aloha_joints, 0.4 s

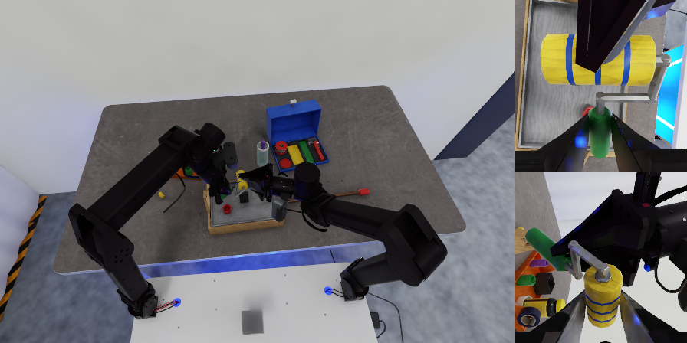R joints 32 80 34 44 -40 -89, 278 -3 232, 31 95 -3, 8 1 100, 28. L joints -36 101 99 -76 18 43, 266 47 196, -3 -36 -93, -99 -14 9, 18. Camera -127 -16 881, 55 -4 -83, -8 -100 -1
[-0.625, 1.760, 1.720, -1.321, 0.308, 0.755, 0.20, 0.556, 1.400, 0.601, 0.763, -0.692, -1.545, 0.32]

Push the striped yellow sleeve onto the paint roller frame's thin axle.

[-0.619, 1.754, 1.711, -1.310, 0.305, 0.760, 0.00, 0.560, 1.396, 0.601, 0.764, -0.710, -1.548, 0.48]
